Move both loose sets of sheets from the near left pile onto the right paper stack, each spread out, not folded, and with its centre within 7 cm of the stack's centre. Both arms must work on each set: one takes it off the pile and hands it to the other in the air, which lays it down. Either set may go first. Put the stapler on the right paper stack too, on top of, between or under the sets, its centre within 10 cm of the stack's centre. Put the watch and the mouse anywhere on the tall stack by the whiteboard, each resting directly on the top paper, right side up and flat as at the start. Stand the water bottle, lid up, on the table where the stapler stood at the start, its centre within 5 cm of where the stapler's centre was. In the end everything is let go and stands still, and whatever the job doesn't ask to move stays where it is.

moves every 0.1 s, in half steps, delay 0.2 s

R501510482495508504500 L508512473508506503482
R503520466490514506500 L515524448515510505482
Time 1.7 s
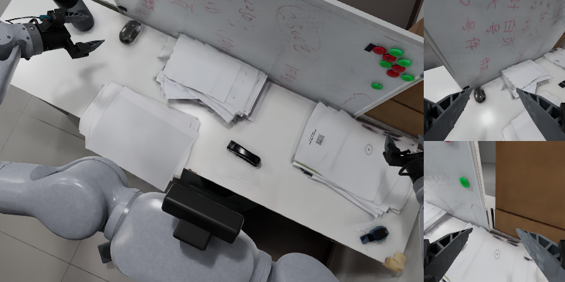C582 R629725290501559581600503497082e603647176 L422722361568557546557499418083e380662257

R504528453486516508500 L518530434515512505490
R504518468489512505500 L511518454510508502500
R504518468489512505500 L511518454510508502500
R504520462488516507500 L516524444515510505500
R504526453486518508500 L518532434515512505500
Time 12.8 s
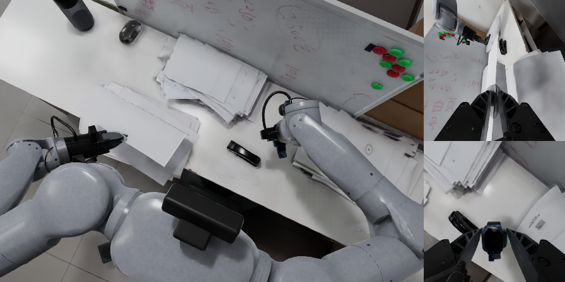C582 R553757294497600507599502517044e600675228 L443740291585541532475587457009e387659213

R462500533500486500490 Le506506493
R455500543502482499490e469472567
R442498552502476499490e460458582
R467494540501484497490
R467496540501484497490
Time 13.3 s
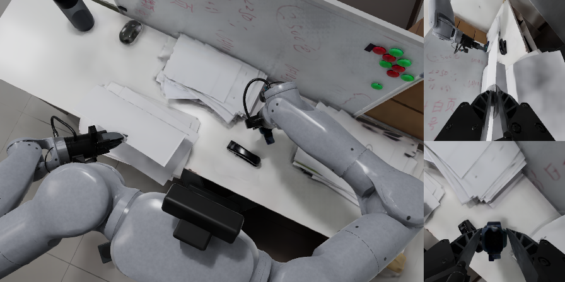C582 R540757305495600507594502535044e593671244 L443740291585541532475587457009e388659212

R455500543501480497490
R445498551501476497490
R464496534502484499490e458460550
R468498537503484497490
R458502546501480497490
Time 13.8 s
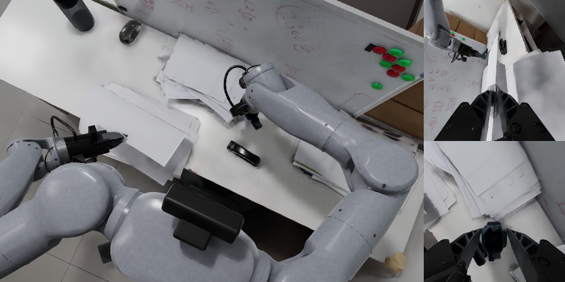C582 R530757315494600506587502549044e584664257 L443740291585541533475587457009e388659212

R441502551500478500490
R462500533501486497490
R464502534501484497490e441472535
R454508541500480500490e421472539
R451504553503478497490
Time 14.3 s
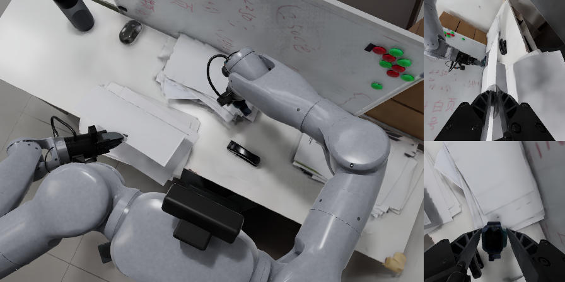C582 R519758324493600505578502562044e570660268 L443740291585541532475587457009e388659212

R463502537503484497490
R469502530504488498490
R472504527502488499490e439486515
R471504525502490499490e436488514
R480500526503490497490
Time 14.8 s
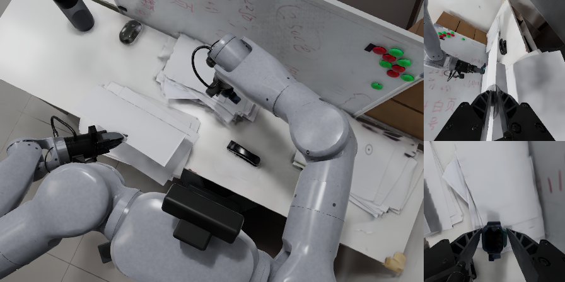C582 R509759333493600505568502573044e554657274 L443740291585541532475587457009e388659212

R482502520501492497490
R486504514501494497490
R487502510502494499490
R489502509
R491502510500496500490
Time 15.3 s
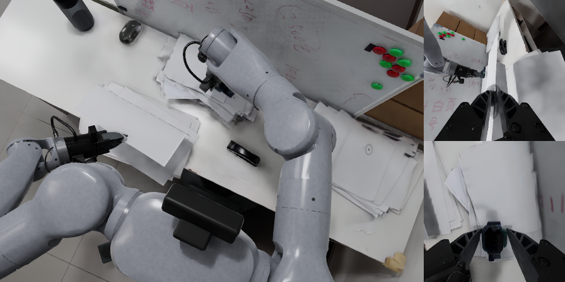C582 R505760337493600505563500577044e544657276 L443740291585541532475587457009e388659212

R490502508
R491502510500496500490
R493502505
R497502503
hold
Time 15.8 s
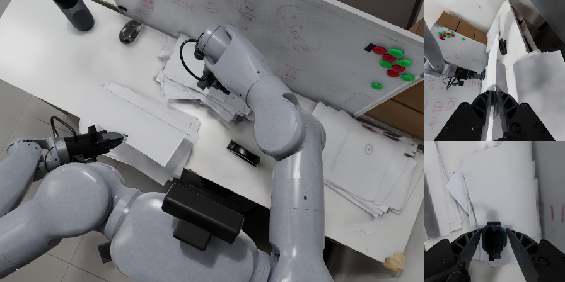C582 R502760339493600504561501579044e539658276 L443740291585541532475587457009e388659212

hold
hold
R501522502
R501542502
R497542497
R496530495
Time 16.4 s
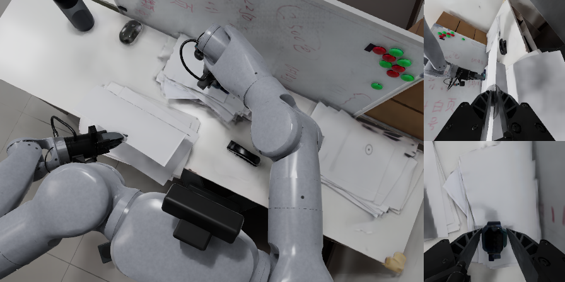C582 R503763340493600505560501580044e538660276 L443740291585541532475587457009e388659212

R497514499
R500506500
R498500501502500499522
R500500500502500499522
R499500498500500500515
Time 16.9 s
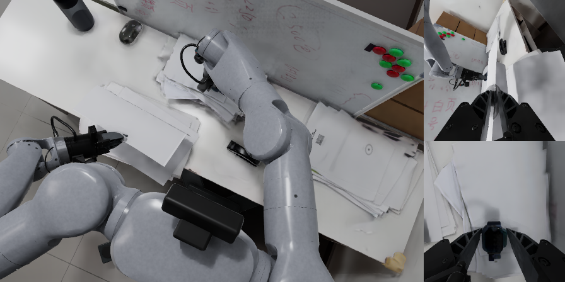C582 R502768340493600505560500580047e535665275 L443740291585541532475587457009e388659212

hold
hold
hold
hold
hold
hold
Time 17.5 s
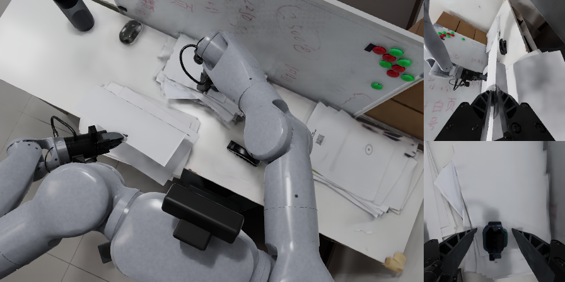C582 R502768340493600505560500580065e535665275 L443740291585541532475587457009e388659212

R504472498
R506442498
R512426493506498500500
R520428485514496496500
R516446482510496498500
R522452474514496496500
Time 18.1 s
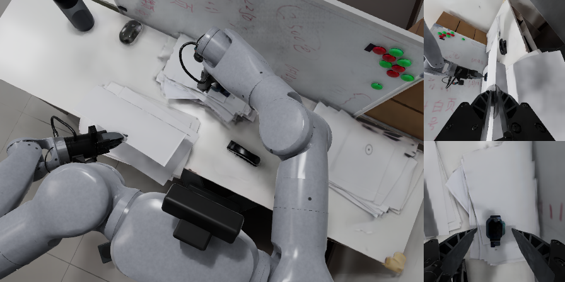C582 R503758338495600508560497580065e544655276 L443740291585541532475587457009e388659212

R528452462521494493500
R526454459520492496500
R530462457522492495487e548434476
R538468450526492494487e543432473
R539474453520492492492
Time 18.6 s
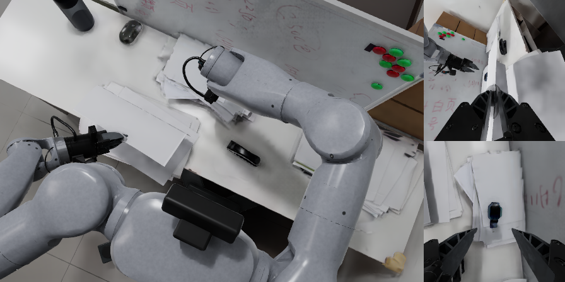C582 R509747330499597524555481581062e561642272 L443740291585541532475587457009e388659212

R538480452518494492500
R542484450523494493500
R538492445519494494500
R539492447519494494500 L530494505
R540492446521492493500 L558490510502498499491
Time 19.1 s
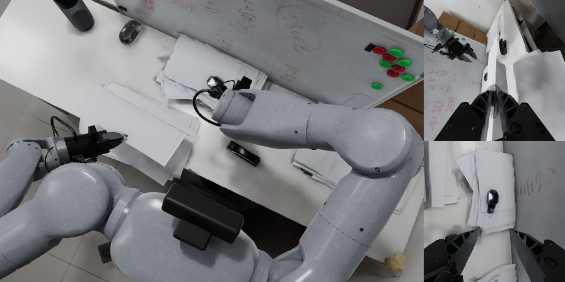C582 R519741319503590544547460578052e571632266 L443740291585541532475587457009e388660212

R542494444519492494500 L570486508505498496491
R542496444519494494500 L570486508505500496491
R543494443521494493500 L573486509503500497491
R539496443519494494500 L571486509502500495491e515534489
R540498440519494494500 L573486509502500495491e519540488
